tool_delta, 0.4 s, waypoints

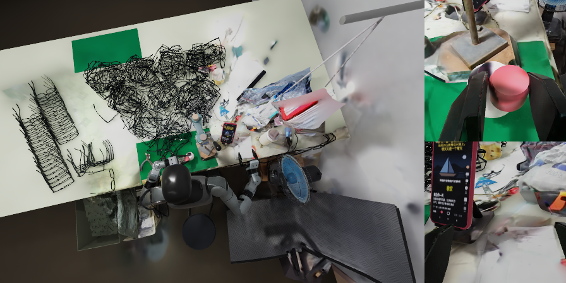R 206 1026 98, -25 15 96, 96 13 23, 81. L -156 1026 58, 91 35 24, 24 4 -97, 29. Camera 1133, 0 99 16, 100 0 0

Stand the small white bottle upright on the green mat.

R522607496454501497501 L500500500500500500471
